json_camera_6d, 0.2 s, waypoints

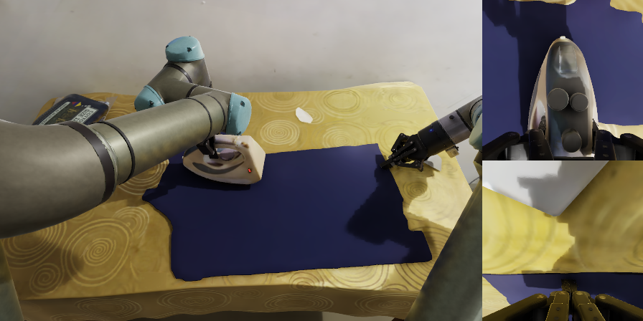R 411 13 936, -65 50 57, 4 77 -64, 2. L -71 -33 921, 16 63 76, 19 -77 61, 44. Camera 775, -7 -63 -77
{"right": {"position": [0.411, 0.013, 0.936], "rotation": [0.757, 0.397, 0.519, 0.037, 0.767, -0.640], "gripper": 0.002}, "left": {"position": [-0.071, -0.033, 0.921], "rotation": [-0.968, -0.048, 0.246, 0.192, -0.772, 0.606], "gripper": 0.044}}

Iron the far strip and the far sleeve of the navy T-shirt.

{"right": {"position": [0.410, 0.016, 0.937], "rotation": [0.757, 0.398, 0.519, 0.039, 0.764, -0.644], "gripper": 0.001}, "left": {"position": [-0.089, -0.029, 0.922], "rotation": [-0.969, -0.050, 0.242, 0.193, -0.768, 0.611], "gripper": 0.004}}
